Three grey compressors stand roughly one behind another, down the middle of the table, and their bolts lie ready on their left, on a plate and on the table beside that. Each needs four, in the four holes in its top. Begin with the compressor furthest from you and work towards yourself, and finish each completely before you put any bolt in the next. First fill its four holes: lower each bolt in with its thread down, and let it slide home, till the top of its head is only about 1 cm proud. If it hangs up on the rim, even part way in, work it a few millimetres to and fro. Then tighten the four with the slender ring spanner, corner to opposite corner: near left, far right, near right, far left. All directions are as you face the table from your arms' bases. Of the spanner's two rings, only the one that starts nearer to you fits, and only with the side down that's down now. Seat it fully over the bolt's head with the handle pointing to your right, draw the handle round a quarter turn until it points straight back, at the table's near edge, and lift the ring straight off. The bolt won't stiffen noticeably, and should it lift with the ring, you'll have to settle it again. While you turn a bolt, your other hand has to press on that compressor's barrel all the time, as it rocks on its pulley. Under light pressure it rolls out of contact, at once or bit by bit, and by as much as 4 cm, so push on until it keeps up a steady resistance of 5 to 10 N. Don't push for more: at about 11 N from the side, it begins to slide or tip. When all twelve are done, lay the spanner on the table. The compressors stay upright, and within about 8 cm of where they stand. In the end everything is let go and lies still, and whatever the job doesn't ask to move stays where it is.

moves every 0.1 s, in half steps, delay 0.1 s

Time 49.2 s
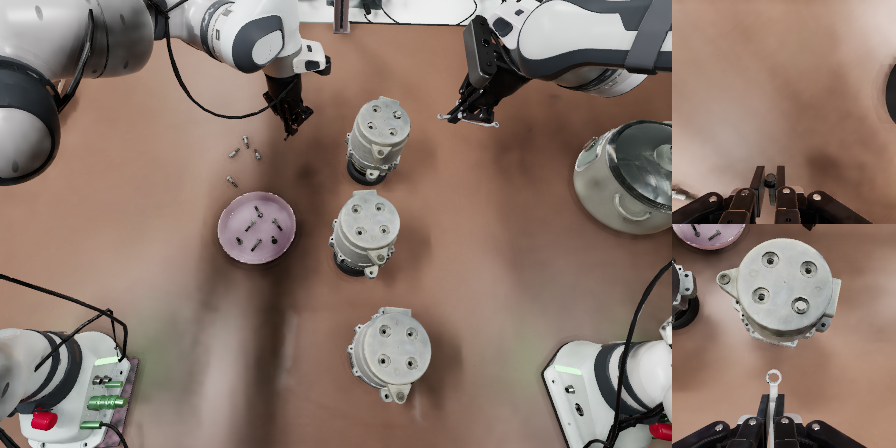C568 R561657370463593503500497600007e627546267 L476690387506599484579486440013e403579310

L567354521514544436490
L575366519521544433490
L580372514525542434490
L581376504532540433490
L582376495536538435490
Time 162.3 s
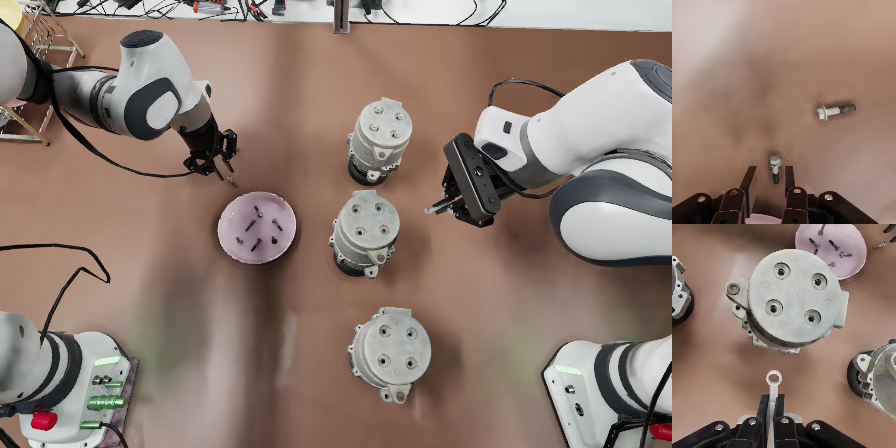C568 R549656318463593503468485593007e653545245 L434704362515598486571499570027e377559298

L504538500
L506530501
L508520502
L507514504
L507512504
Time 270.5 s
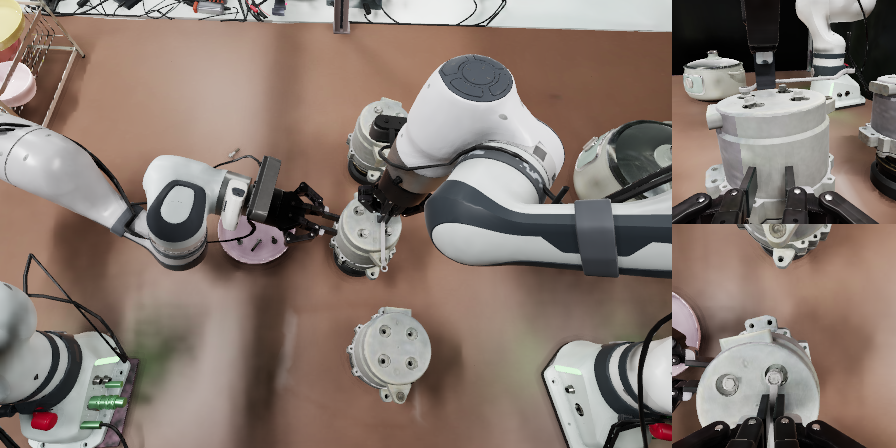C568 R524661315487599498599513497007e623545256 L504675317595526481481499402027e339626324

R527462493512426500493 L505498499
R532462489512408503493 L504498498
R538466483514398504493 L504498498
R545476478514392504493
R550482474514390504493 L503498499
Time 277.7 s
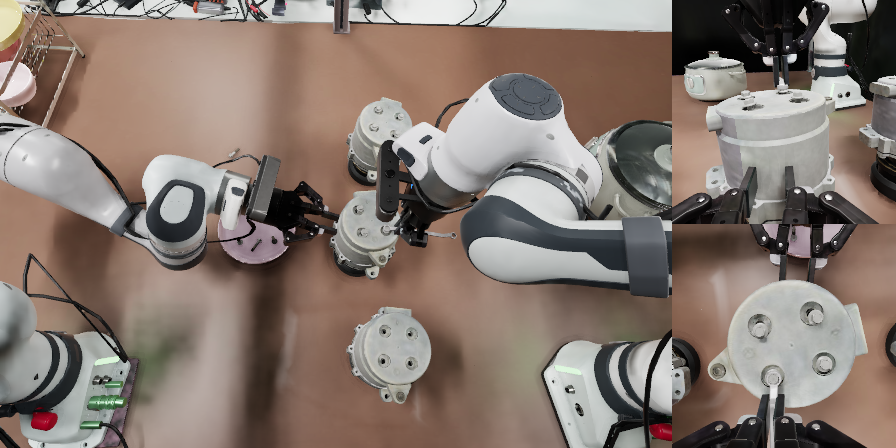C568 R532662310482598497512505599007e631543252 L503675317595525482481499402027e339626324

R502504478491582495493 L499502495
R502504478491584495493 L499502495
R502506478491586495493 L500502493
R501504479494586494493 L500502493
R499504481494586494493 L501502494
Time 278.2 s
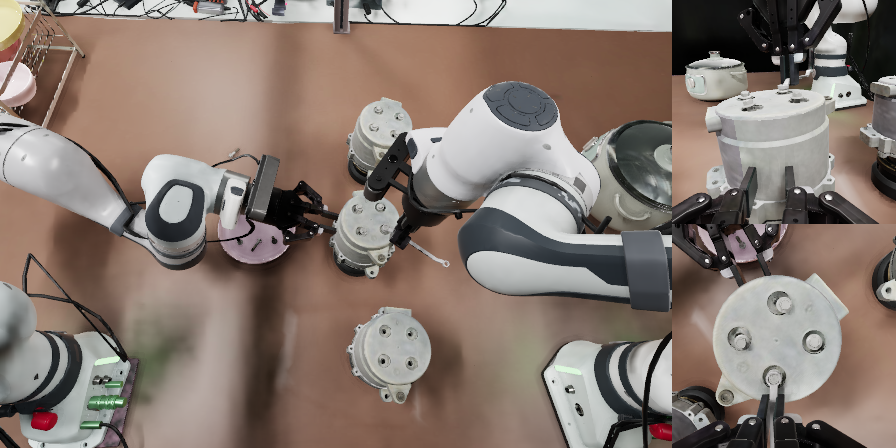C568 R530662307483599498558512581007e631543250 L503675317595525482481499402027e339626324

R498506483494586494493 L501502494
R497506485492586493493 L504502493
R497504489492586493493 L506504494
R498504492493582491493 L508504495
R498504496493576491493 L509506496
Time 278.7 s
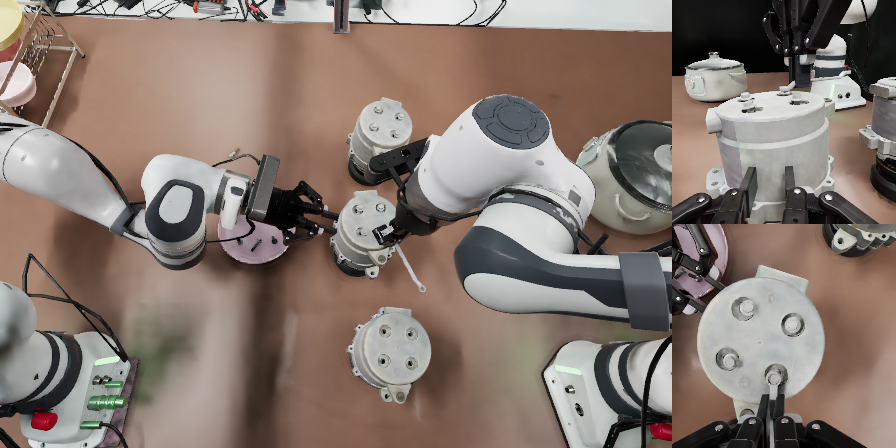C568 R528661304484599500590514540007e630543249 L503674317595525482481499402027e339626324

R499504497493566491493 L509506496
R500504500493556491493 L512506495
R503506499495544492493 L514506496
R504506500498536492493 L514506496
R506506501498526492493 L513506498
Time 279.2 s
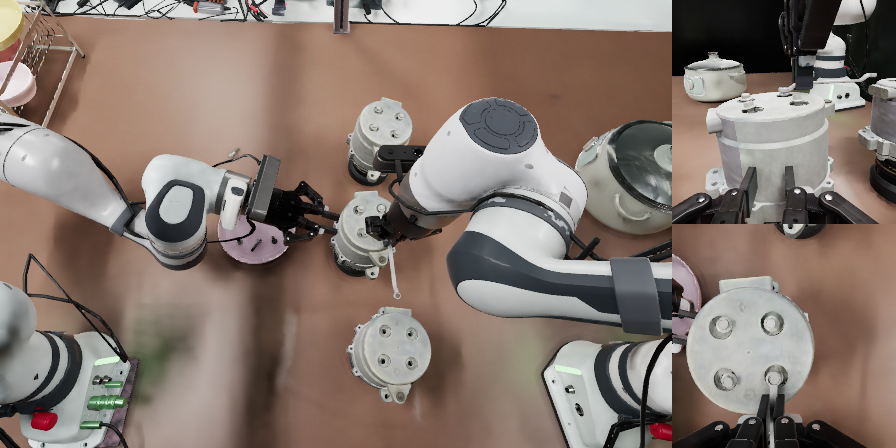C568 R526661304485599501599515506007e628543249 L504674316595525481481499402027e339626324

R506506501500520493493 L513508498
R508506502500514493493 L513508498
R509506501500510493493 L514508499
R509506501500506493493 L513508498
R509506501501506494493 L513508498
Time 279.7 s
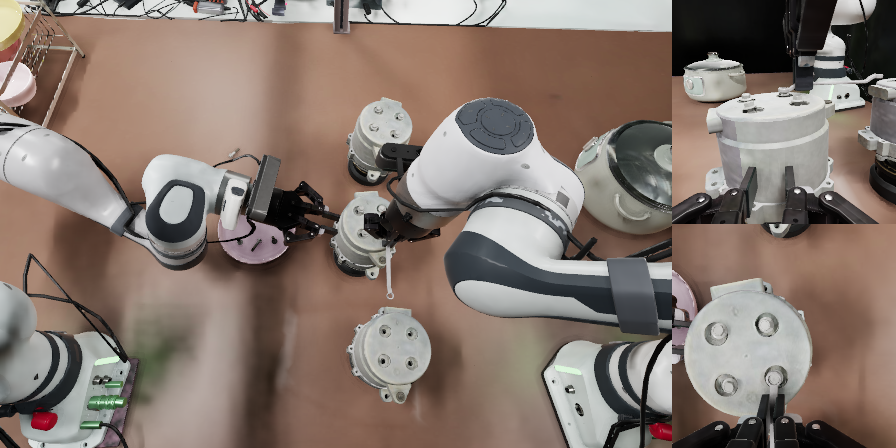C568 R525661304486599501599514498007e628544249 L504674316595525481481499402027e339626324

R509506501501504494493 L513508498
R509506501501504494493 L513508498
R509506501501504494493 L513508498
R509506501501504494493 L513508498
R511502502501504494493 L513508498
R511498502501504494493 L511508497
R511492502501504494493 L510508499
R512486503501504494493 L508508498
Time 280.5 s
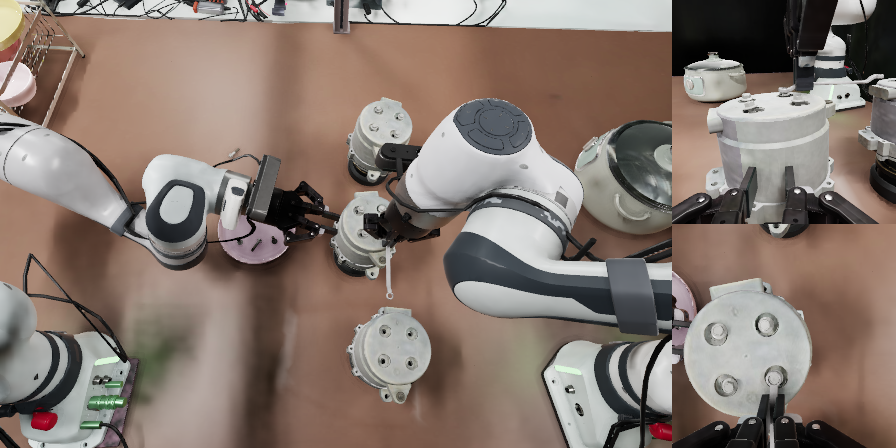C568 R525661304486599501599514497007e627544249 L504674317595525481481499402027e339626324

R512480503501504494493 L508508498
R512476503500504496493 L505508499
R513472505503494495493 L505508499
R512470507505484496493 L505508499
R509470517506460497493 L505508499
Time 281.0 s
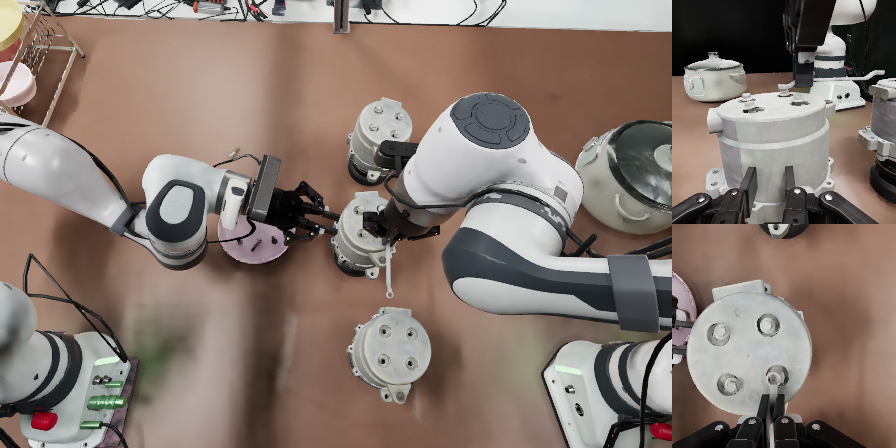C568 R525660304487599501599513498007e627544249 L504674317595525481481499402027e339626324

R507470523508442495493 L505508499
R510474531508424495493 L505508499
R507480535508414495493 L505508499
R505486535508408495493 L505508499
R502490532508406495493 L505508499
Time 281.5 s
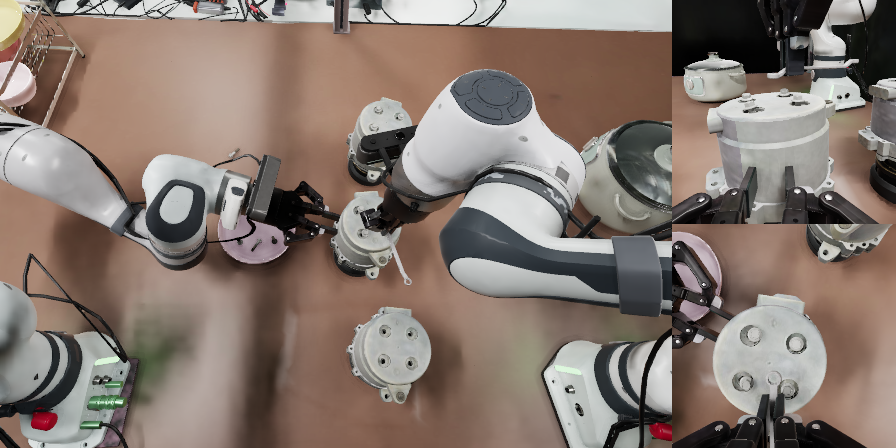C568 R524656309487599501592512537007e627544251 L504674317595525481481499402027e339626324

R499492530509404496493 L505508499
R498492527509402496493 L505508499
R498494527508402498493 L505508499
R498494527508402498493 L505508499
R498494527506410497493 L505508499
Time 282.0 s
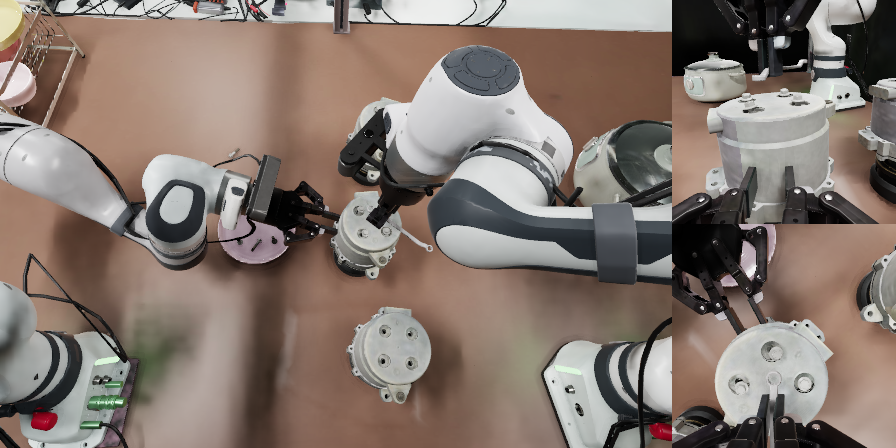C568 R522656315487599500554507584007e624544254 L504674317595525481481499402027e339626324

R497494524505418499493 L505508499
R497496521503430499493 L505508499
R497498517503440499493 L505508499
R498500511501454498493 L505508499
R500500507500464500493 L505508499
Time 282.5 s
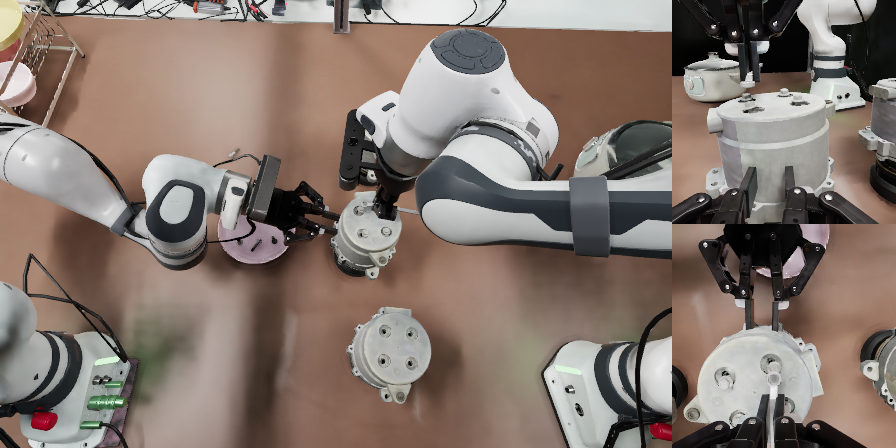C568 R521657320488599499510503599007e620545258 L504674317595525481481499402027e339626324

R503498502500474500493 L505508499
R504496500498482499493 L505508499
R505492499498488499493 L505508499
R505492496498492499493 L505508499
R506490497 L505508499
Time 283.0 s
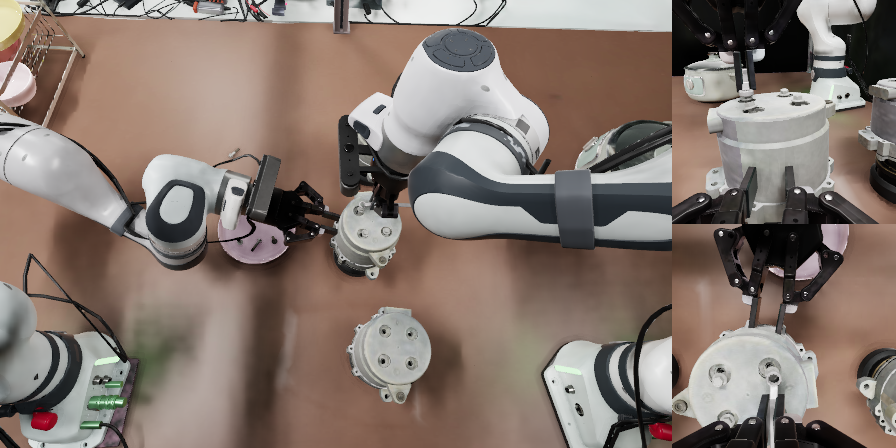C568 R520659321489599498497502600007e619546260 L504674317595525481481499402027e339626324

R508490495 L505508499
R508488495 L505508499
R508488495 L505508499
R508488495 L505508499
R508488495 L505508499
R510488494 L505508499
R508490495 L505508499
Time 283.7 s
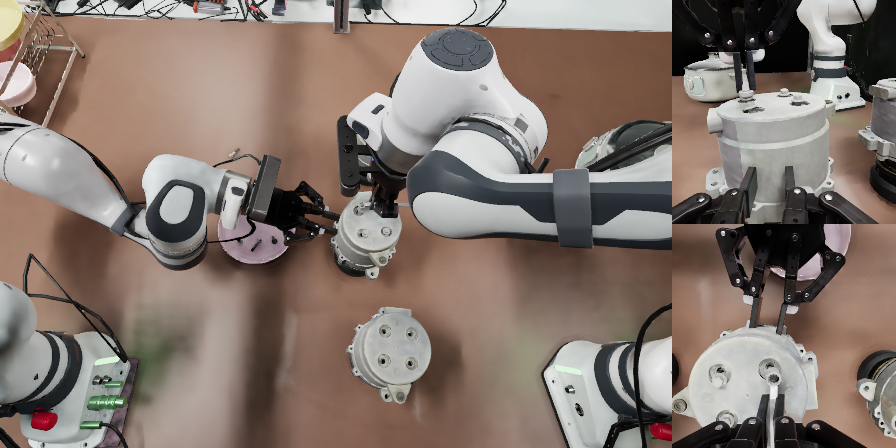C568 R520659321489599497495502600007e618546260 L504674317595525481481499402027e339626324

R508490495 L505508499
R508492495 L505508499
R508492495 L505508499
R508492495 L505508499
R508492495 L505508499
R505492496 L505508499
R505492496 L505508499
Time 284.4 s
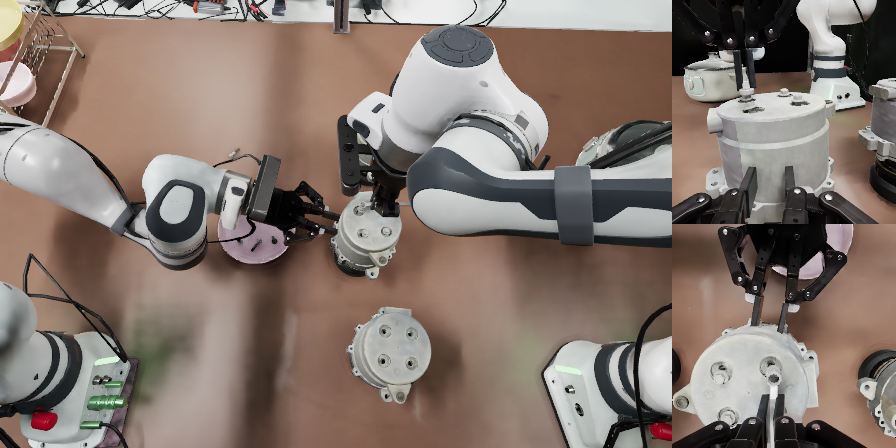C568 R520658321489599497495503600007e619546260 L504674317595525481481499402027e339626324

R504494498 L505508499
R504496498 L505508499
R504498498 L505508499
R504500498 L505508499
R504500498 L505508499
R504500498 L505508499
R504500498 L505508499
R504500498 L505508499
R504500498 L505508499
R504500498 L505508499
R501506498 L505508499
R498512499 L505508499
R496518500 L505508499
R492522502 L505508499
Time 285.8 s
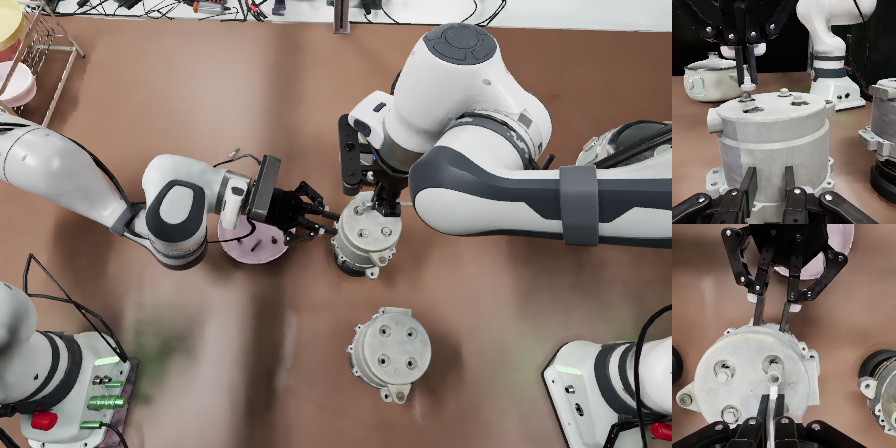C568 R521658321489599497495503600007e619546259 L504674317595525481481499402027e339626324

R489526503 L507508500
R487526506 L508508498
R486522508 L508508498
R486518508 L505508499
R485514510 L505508499
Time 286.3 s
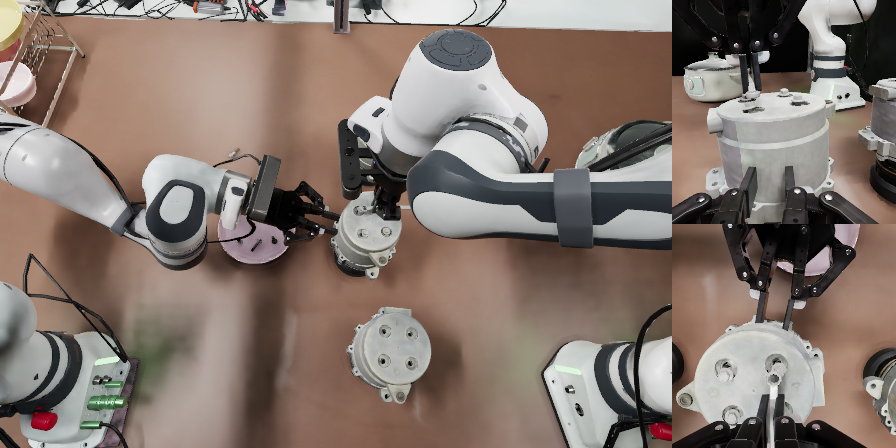C568 R521659320490599496494504600007e618546260 L504674317595525481481499402027e339626324

R485512510 L505508499
R485512510 L505508499
R485512510 L505508499
R485512510 L505508499
R486512508 L505508499
R490510506 L505508499
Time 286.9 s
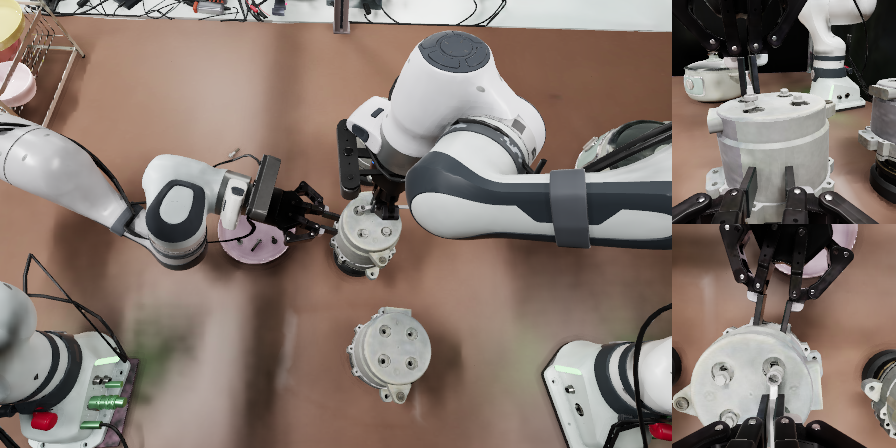C568 R520660320490599496495503600007e618546260 L504674317595525481481499402027e339626324

R494506503 L505508499
R495502501 L505508499
R496502502 L505508499
R496502502 L505508499
R496502502 L505508499
R496502502 L505508499
R496502502 L505508499
R496502502 L505508499
L505508499
L505508499
L505508499
L504508498
R498502499499510502493 L503508499
R500502496497520501493 L503508499
R501502491496538500493 L501508498
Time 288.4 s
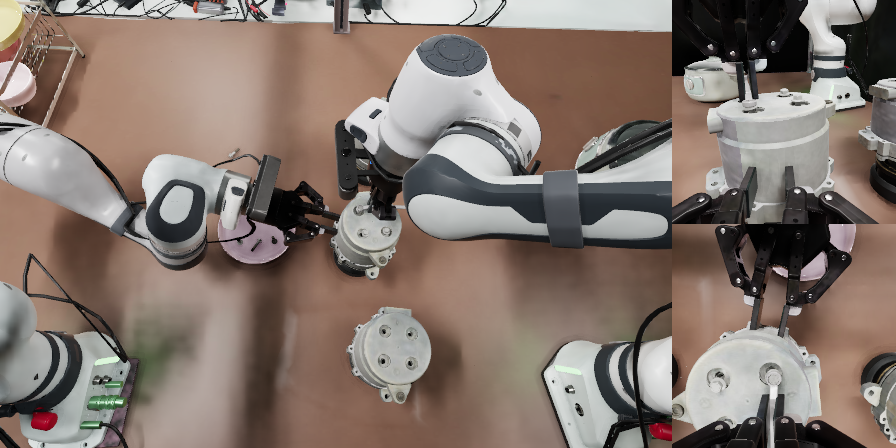C568 R519661321489599497496503600007e617546261 L504674317595525481481499402027e339626324

R501502487495552497493 L501508498
R501502482493566496493 L501508498
R501502479493576496493 L499508497
R500502477491580495493 L498506496
R498502476491582495493 L496506495
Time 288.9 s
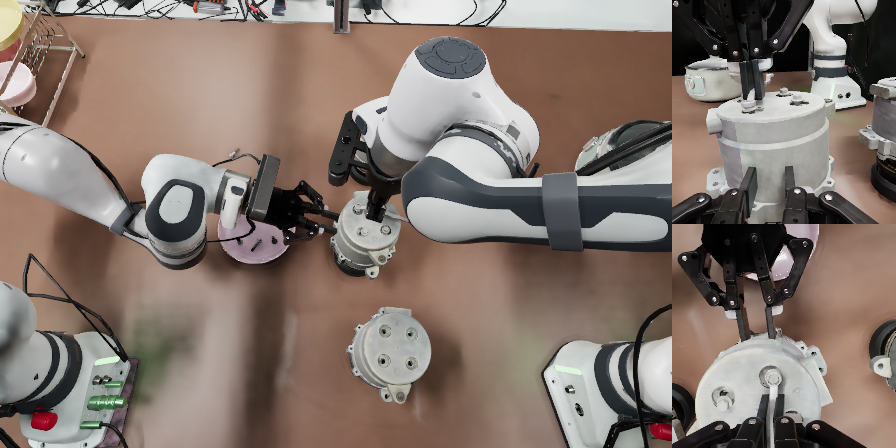C568 R518661319488599496531508595007e617546260 L503674317595525482481499402027e339626324

R498500476491582495493 L496506495
R498500476491584495493 L497506494
R497500477491584495493 L497506494
R498500480491584495493 L497506494
R497500482492584493493 L497506494
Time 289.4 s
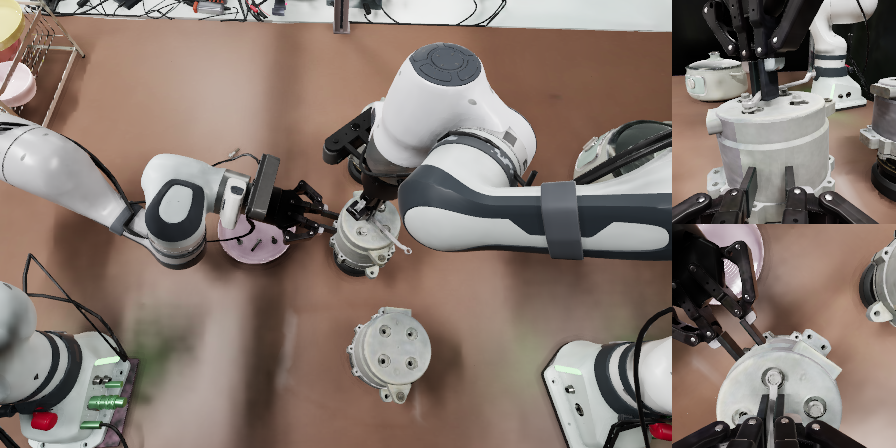C568 R516661317487599496574512566007e617546260 L503674317595525482481499402027e339626324

R497500482492582493493 L497506494
R496500486492578493493 L499506495
R496500491492574493493 L501506494
R499500495492562493493 L504506493
R500500496495554492493 L506506494
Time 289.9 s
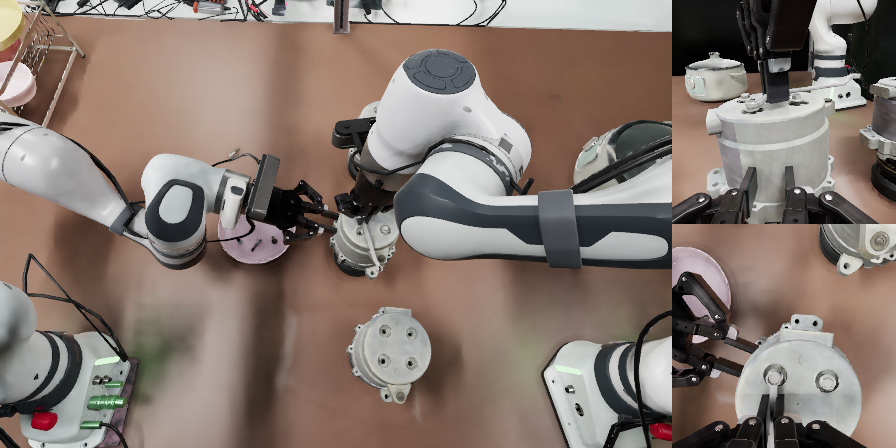C568 R514660314486599496597514522007e616546260 L503674317595525482481499402027e339626324

R502502497495542492493 L508508495
R505502496497532494493 L508508495
R505502496498522492493 L509508496
R508502495500516493493 L512508495
R508502495500510493493 L512508495
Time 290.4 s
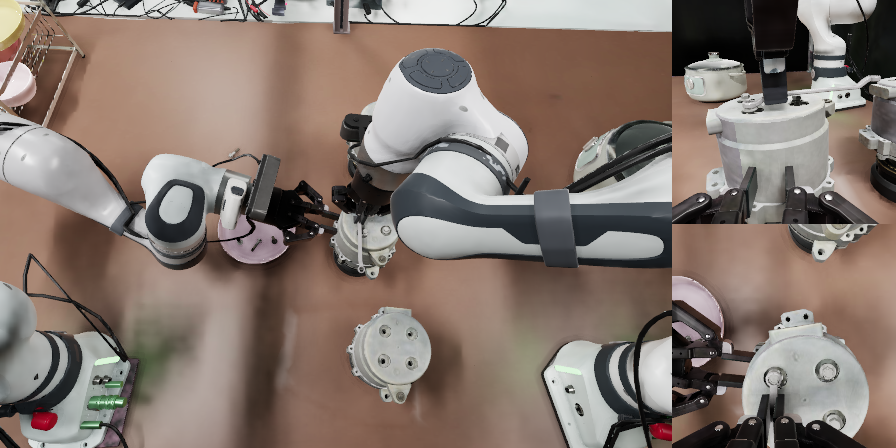C568 R512660315486599496599514499007e616547260 L503674317595525482481499402027e339626324

R509502496500506493493 L512508495
R509502496500502493493 L512508495
R509502496500502493493 L512508495
R509502496500502493493 L512508495
R509502496500502493493 L514508496
R509502496500502493493 L514508496
R509502496500502493493 L514508496
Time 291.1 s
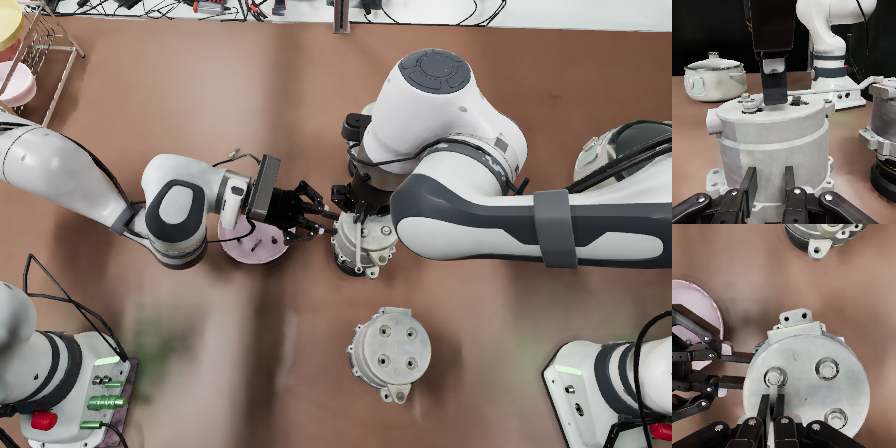C568 R512660315486599496599514496007e616547260 L503674317595525482481499402027e339626324

R509502496500500493493 L514508496
R509502496 L513508498
R508502498 L513508498
R507502500 L513508498
R507502500 L513508498
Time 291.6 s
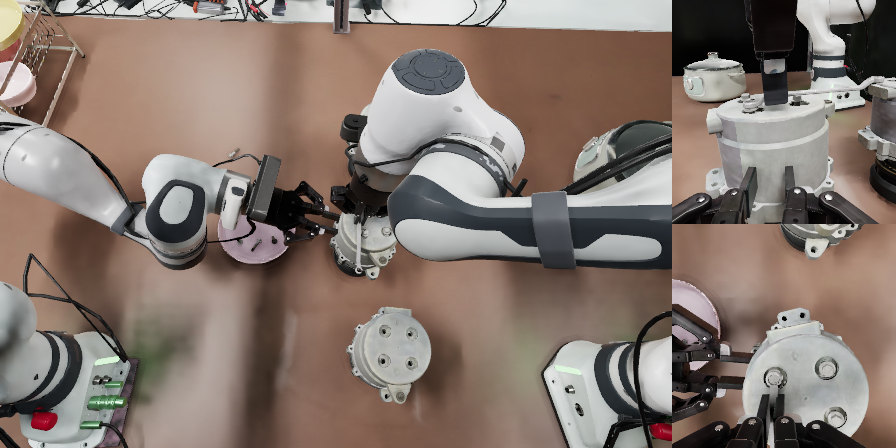C568 R513660314488599496599512496007e615547260 L504674316595525481481499402027e339626324

R507502500 L513508498
R508498498 L513508498
R510494499 L513508498
R510488499 L513508498
R510484499 L513508498
R510478499 L503506499502502501514
R509474501 L493504500502502501514
R512470495 L466500503491502511511
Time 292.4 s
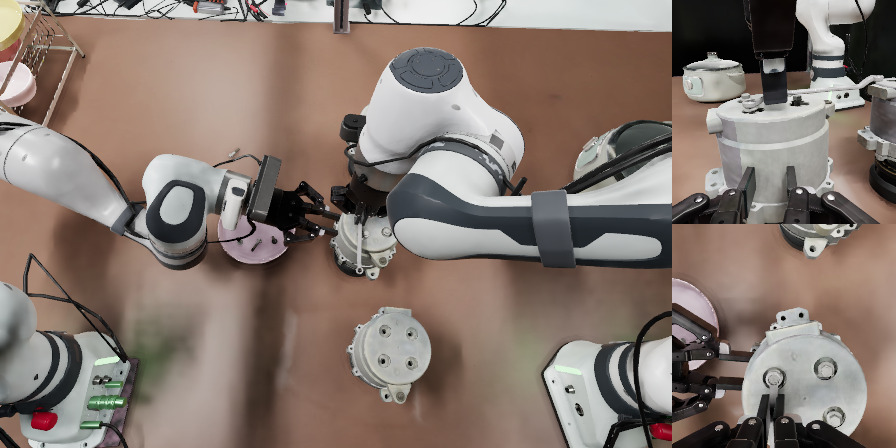C568 R513660314489599496599511496007e615547260 L504674316595525481480500402034e339625324

R515466490 L439494508483504520500
R526462464 L408486518467504541500
R535456440 L387480526457504558500
R554454397503500502493 L388482541452502574500
R574454363 L394492549451502587500
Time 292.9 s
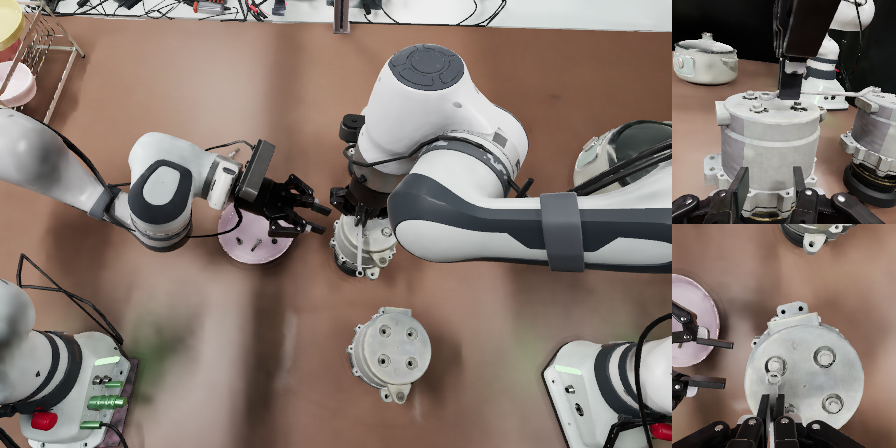C568 R513657311489599495599510496007e618546258 L496669317591532472479478405041e335611320

R591458338505498503493 L419506563454498594500
R601462328506498506493 L439512580458494598500
R607468326506498506493 L456512590464488597500
R609472330505500508493 L469508596467484596500
R609478334505500508493 L468518581470480594500
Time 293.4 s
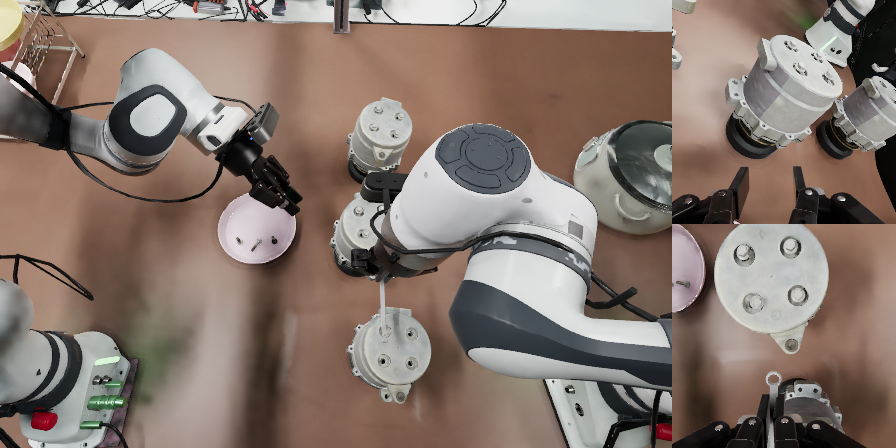C568 R522652282490599497599510499007e634544244 L483670326564563456501442418041e347574307

R607482338505500508493 L463526567474476591500
R605486341506500506493 L455532534481474588500
R603488345506500506493 L447538508483474588500
R592492366505500508493 L444544485486472587500
R585496387505502508493 L442548473488470588500
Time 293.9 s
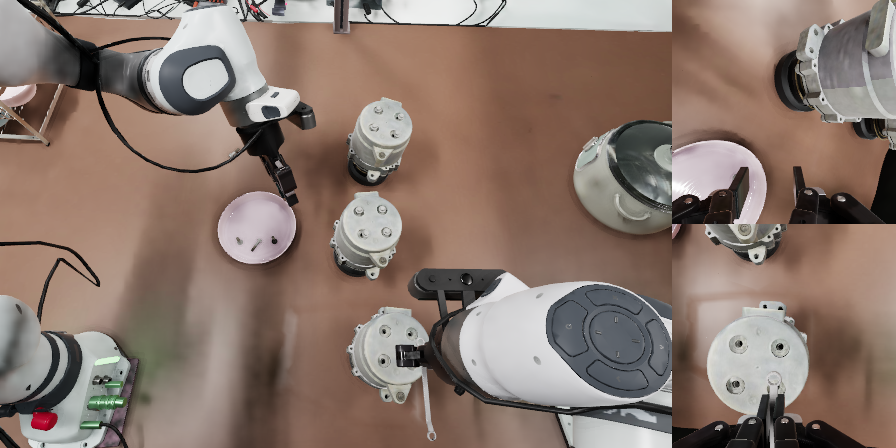C568 R536650250489599499599511502007e655547231 L478676330526584452547446431041e374562302

R568498424503502506493 L446556466493468586500
R554502448501504505493 L448564462496468586500
R541502470500504504493 L455570466499470576500
R532504482 L460576469500474567500
R525506489 L471574478497480549500
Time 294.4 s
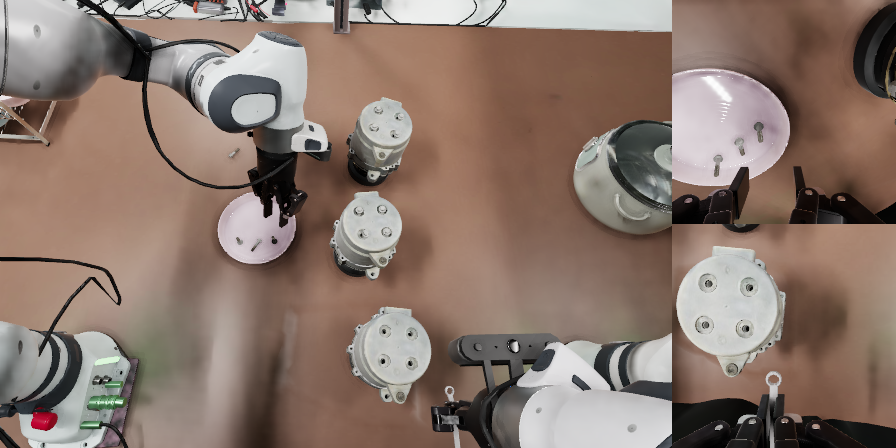C568 R545650236488599502599512503007e668553227 L470685323487589455581484444041e390563300

R520506493 L478574487493486535500
R518504497 L484564495491490520500
R517502498 L486556501488494509500
R514502499 L487544502486498504500
R514500499 L487534502486500501500
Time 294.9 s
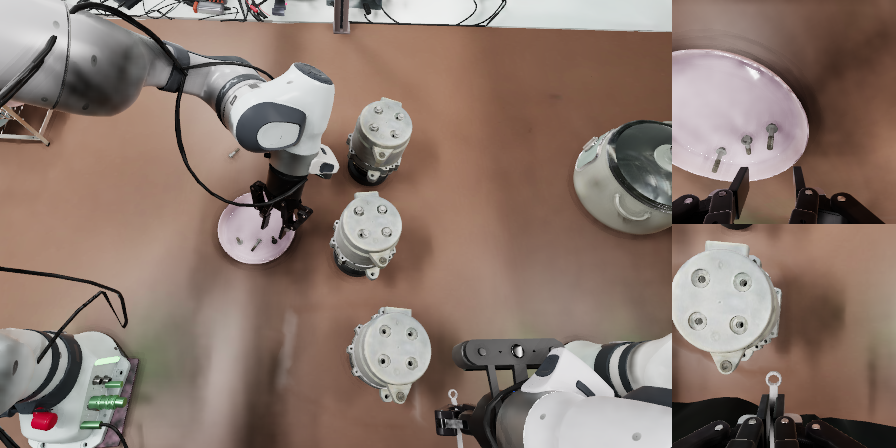C568 R546651235488599502599512502007e669553227 L468693320473586457587503451041e397567303

R514500499 L491528499487500499500
R514500499 L492526498487500499500
R514500499 L490524497488500500500
R514500499 L490524497488502500500
R512500500 L490524497487502499500
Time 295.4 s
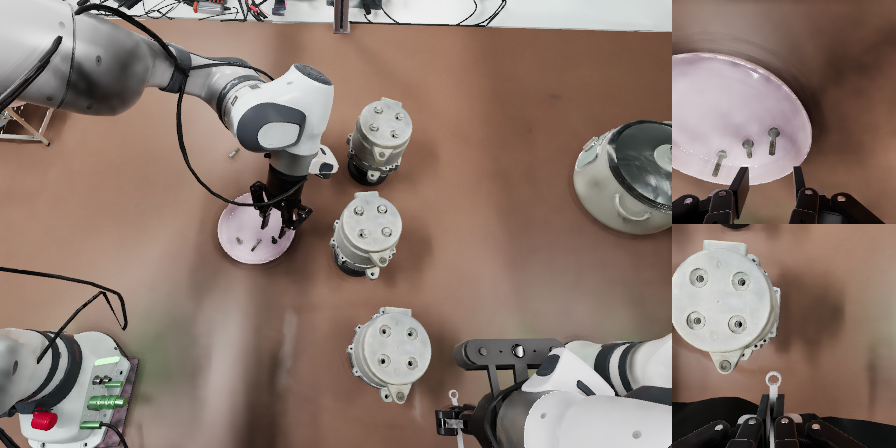C568 R546651235488599501599512501007e670554227 L468695321473586457587503452041e398568304

R509498501 L490524497487502499500
R506498501 L490524497487502499500
L490524497487502499500
L490524497487502499500
L490524497487502499500
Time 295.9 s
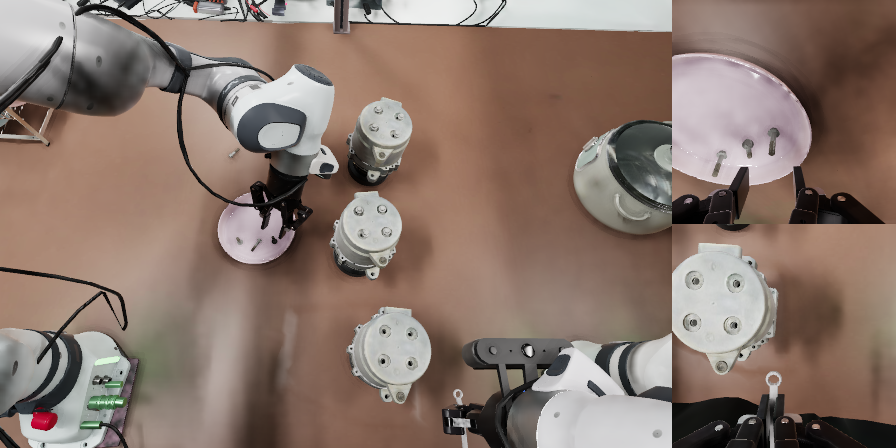C568 R547651235486599502599514500007e673555226 L468695321473586457587503451041e398569304

L492522498487502499500
L495516497489502498500
L499508497492502498500
hold
L501494498
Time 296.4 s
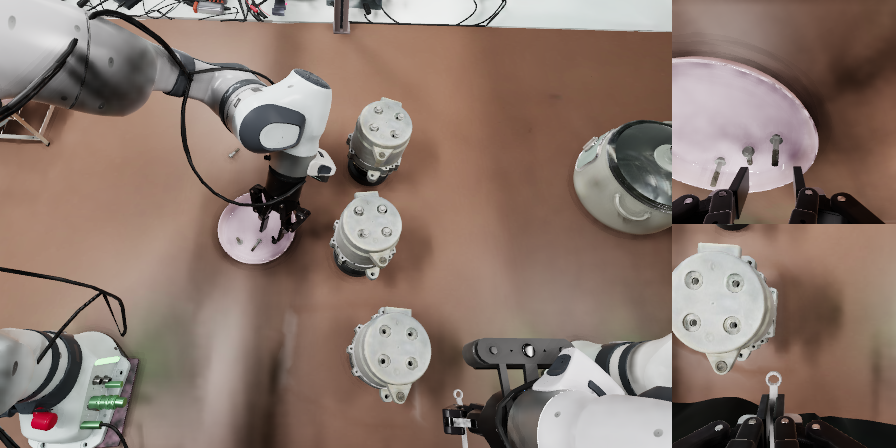C568 R548651235486599502599514500007e673556226 L466699320473584453588502452041e398572307

L501492498
L501492498
L502494497
L500494496
L500496496
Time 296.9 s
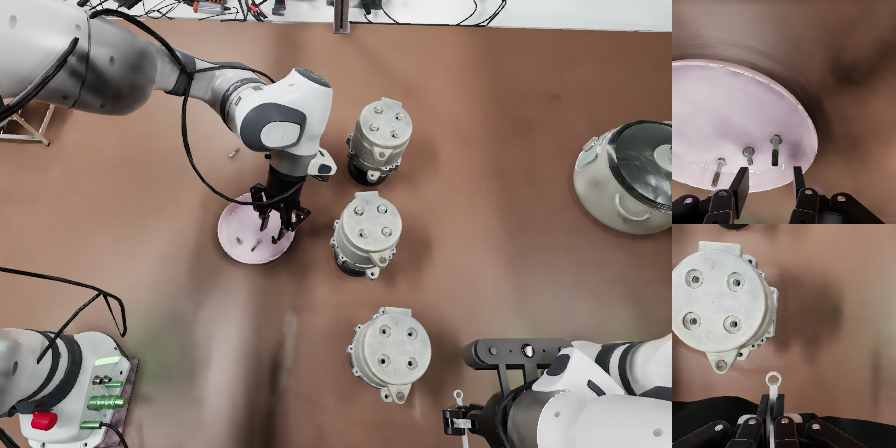C568 R548651235486599501599514501007e673556226 L466698321472584453587501451041e398572307

L500496496
L500496496
L500496496
L500496496
L500496496
L500496496
L500496496
L499496497
L498496499
hold
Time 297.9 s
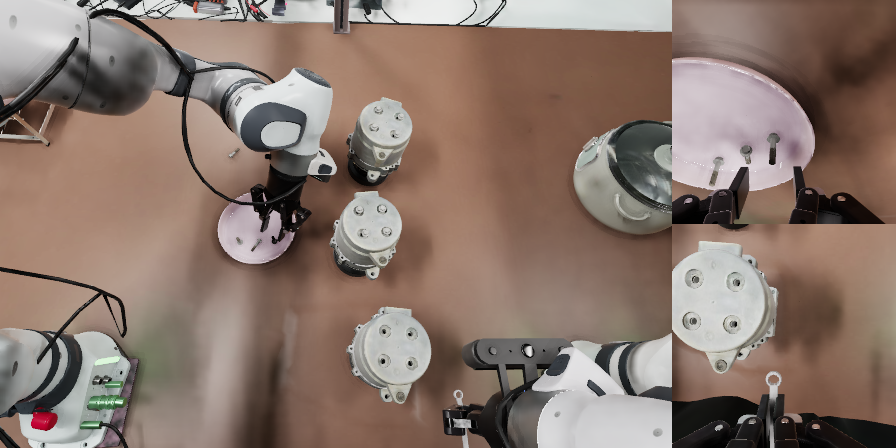C568 R548651235486599501599514501007e673556226 L467698320473583452587500451041e398572307

hold
hold
L499502502503500499486
L501508505503500499486
L503526506503500499489
L504542509
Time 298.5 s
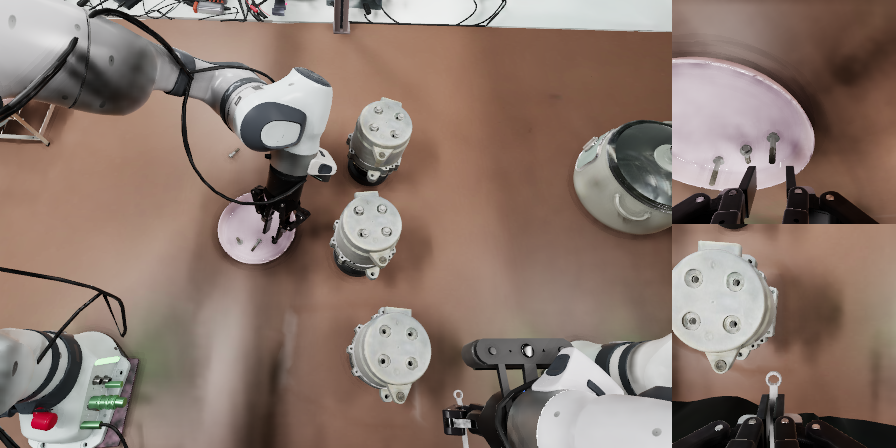C568 R548651235487599501599513501007e673555226 L467698320473583452587500451028e398572307

L505550508
L508554507
L509548508
L511542509
L512536512
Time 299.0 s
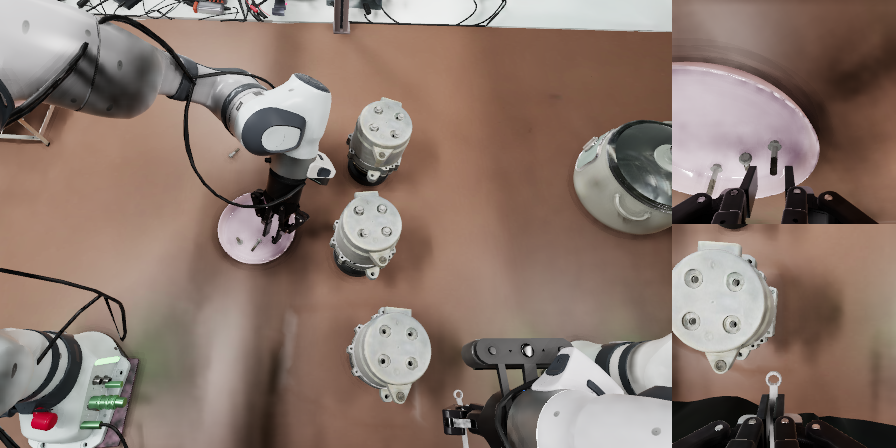C568 R548651235487599501599513501007e673555226 L466701320473583451587500451027e399573308

L511530513
L511528513
L511526513
L511526513
L511526513
L510524511
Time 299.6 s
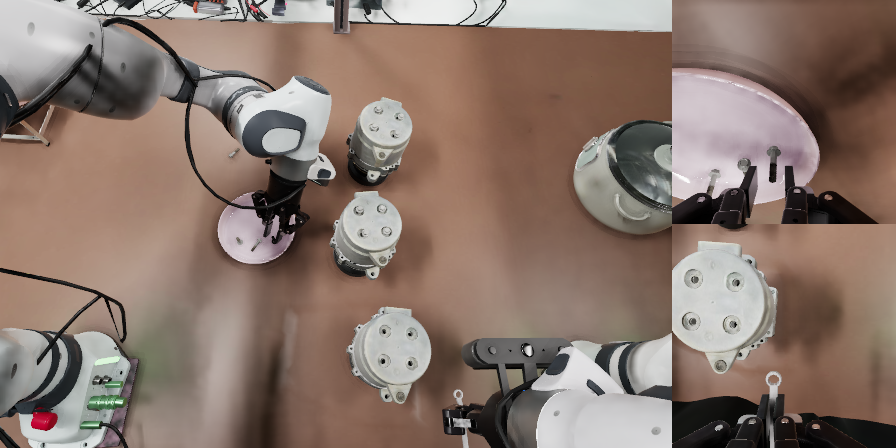C568 R548651235487599501599513501007e673555226 L466703320473583452587500451027e400574308

L506518506
L504510505
L502504504
hold
hold
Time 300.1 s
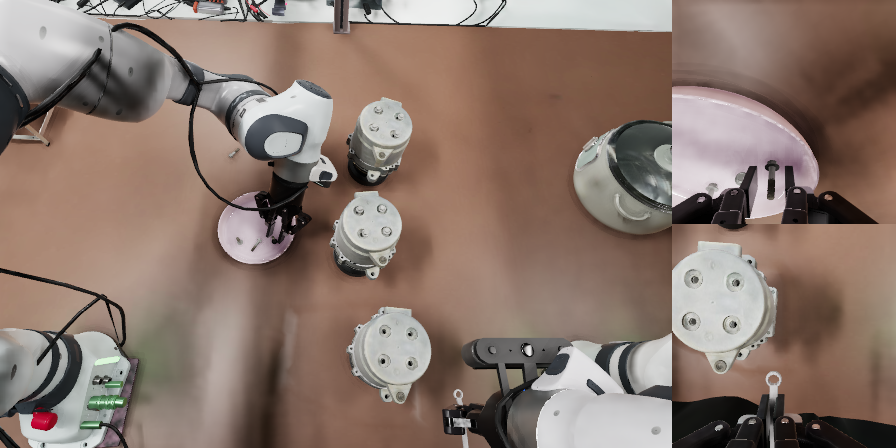C568 R548651235487599501599513501007e673555226 L467706321473584453587500450027e400576310

hold
L500500500499498502473
L500500500499498502473
L500500500499498502476
L498500499499498502485
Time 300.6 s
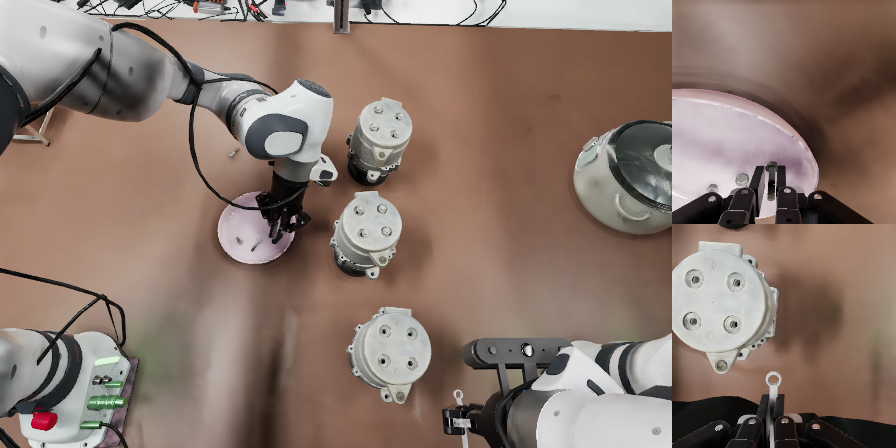C568 R548651235486599501599514501007e673555226 L467706321473584453587499450010e400576310

L499498497499498502494
L499498497499498502494
L499498497499498502494
hold
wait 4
L498498496
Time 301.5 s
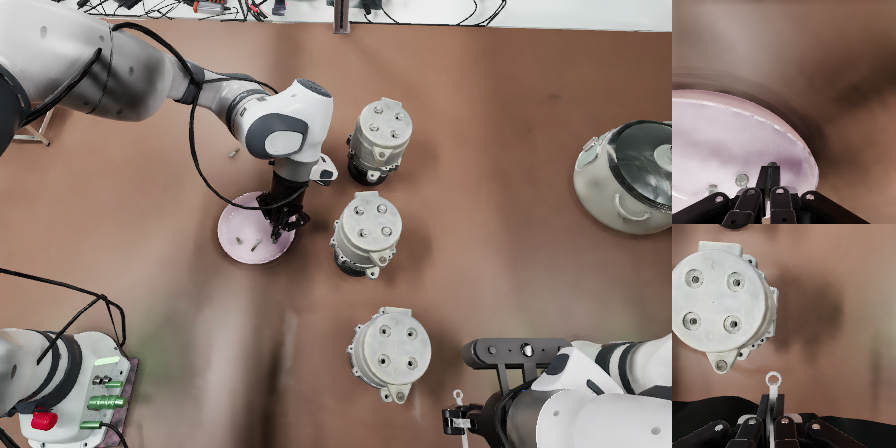C568 R548651235486599501599514501007e673555226 L468706322474584453587500451006e400576310

L498498496
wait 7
L499492502500502496495
L498484503501504491495
L491478511503512472495
L485472517504520449495
L473472521511528430495
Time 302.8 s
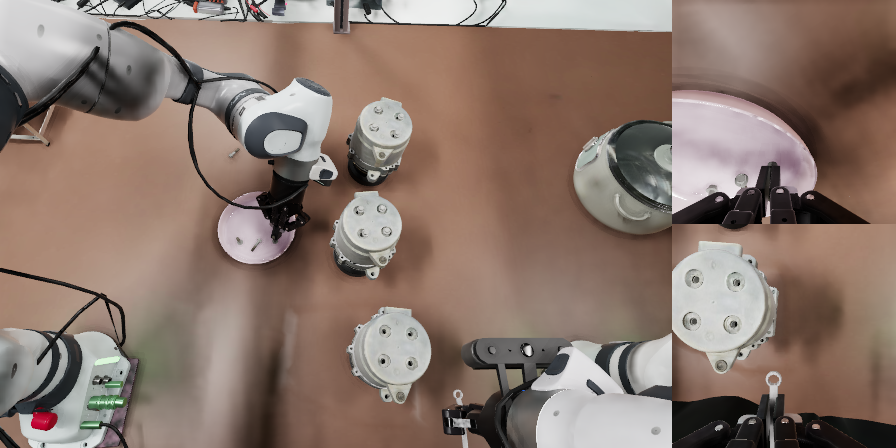C568 R548651235486599501599514501007e673555226 L468705322477585453586495449006e398575310

L459472522517532420495
L448476518525536417495
L444480513532538419495
L444486509538540423495
L448492506545540424495
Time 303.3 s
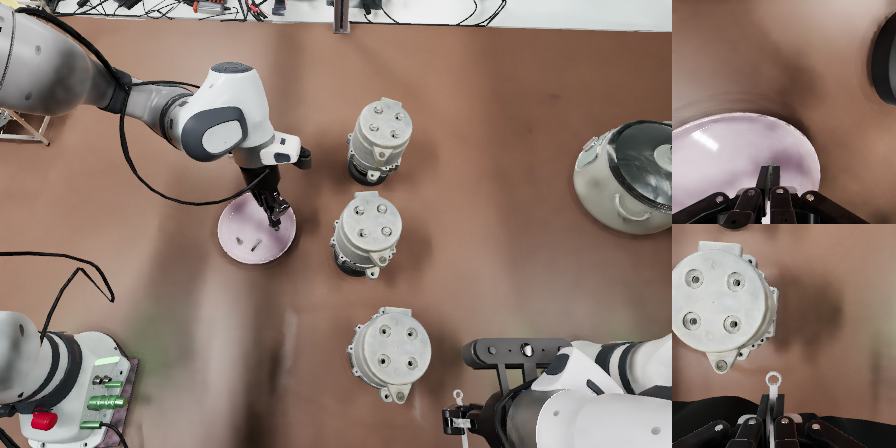C568 R548651235486599501599514501007e673555226 L467701328515591461563460433005e378566306

L452496507552540428495
L456498507553538429495
L465498505558536430495
L475498506559534428495
L485496505558530432495
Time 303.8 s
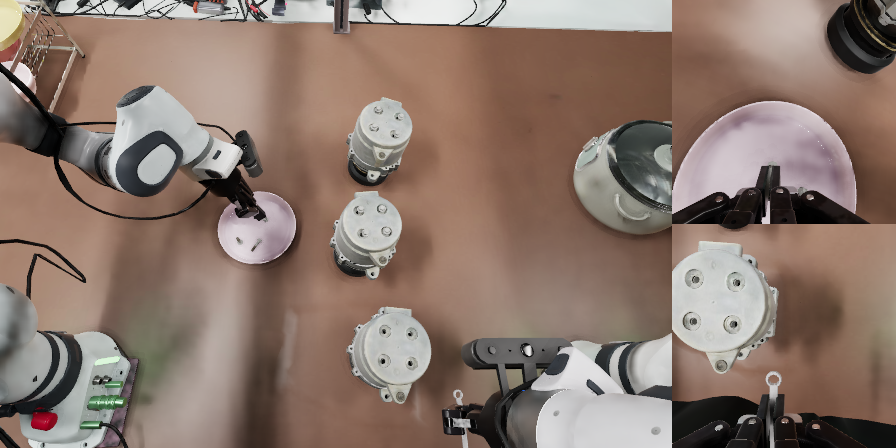C568 R548651235486599501599514501007e673555226 L459701333547586480527465410005e356566303

L495490504556526436495
L500490504549520445495
L501492505545516452495
L507492504536512463495
L507492504532508470495
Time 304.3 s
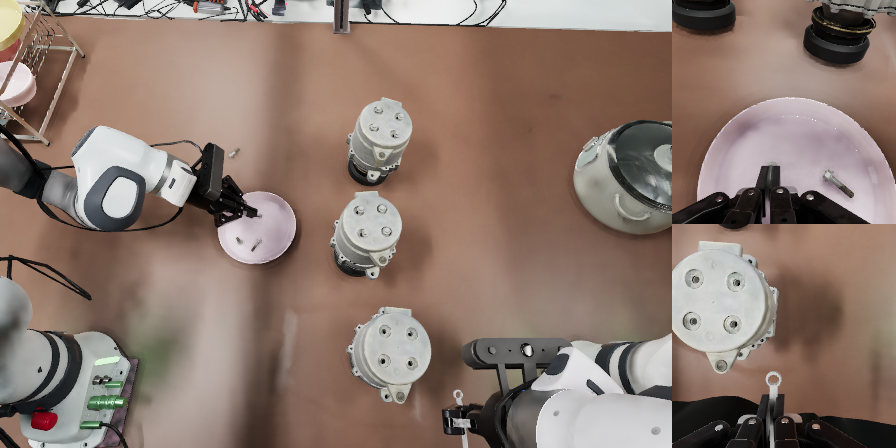C568 R548651235486599501599514501007e673555226 L454703335570571495505488401005e333584308

L509492501524506479495
L509492501517502487495
L506494501514502492495
L504496505512500495495
L501498505511500497495
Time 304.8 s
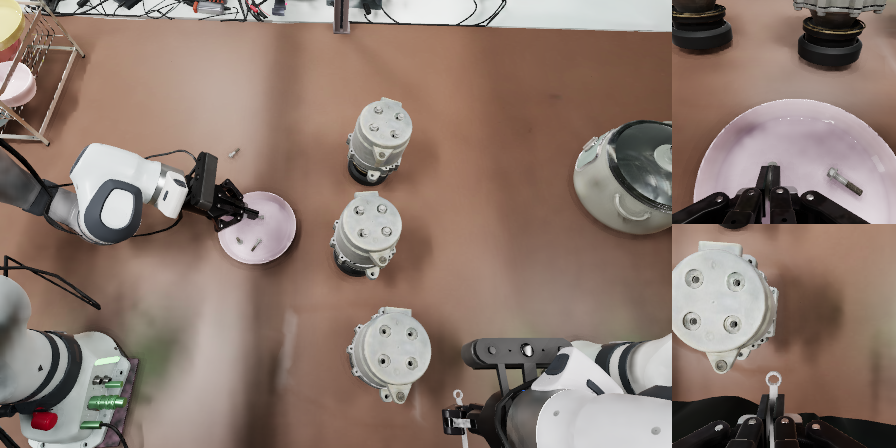C568 R548651235486599501599514501007e673555226 L455705335577564498501495400005e326595309

L503500506511500497495
L504500505511500497495
L507502504511500497495
L505502503510500499495
L502504504508500498495
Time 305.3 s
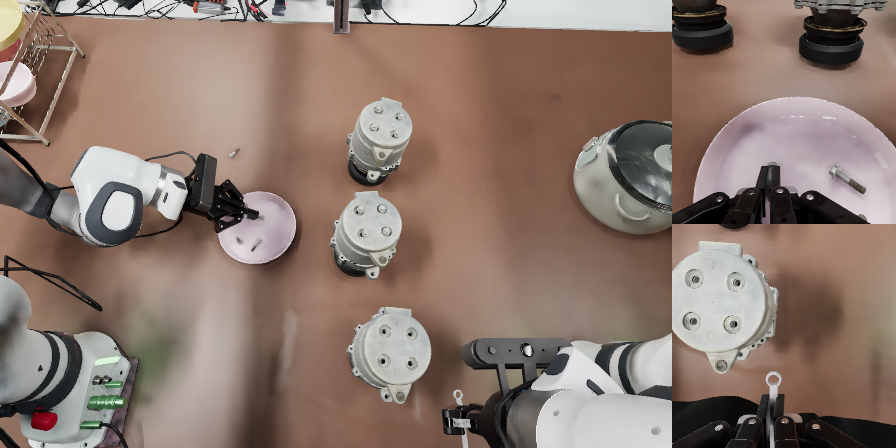C568 R548651235486599501599514501007e673555226 L455706335578563499501496400005e326596310

L501504503507500500495
L501504503509502501495
L499504502509502501495
L499504502509502501495
L499504502508500502495
L499504502508500502495
L499504502508500502495
